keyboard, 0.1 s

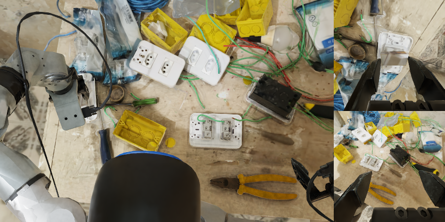R 274 680 129, -27 57 77, 95 2 32, 82. L -209 811 280, 2 100 0, -96 2 -29, 44. Camera 883, 0 95 30, 100 0 0

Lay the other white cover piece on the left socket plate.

L> x14
